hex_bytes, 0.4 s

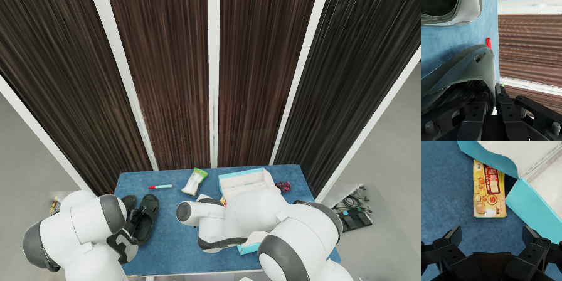R -12 1042 455, 31 90 31, 87 -13 -48, 85. L -376 1068 513, 31 34 89, 5 -94 34, 7. Camera 1154, -1 73 69, 100 2 0

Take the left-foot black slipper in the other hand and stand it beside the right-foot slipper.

8927C6A1077480777E00080479B826800800800FFF
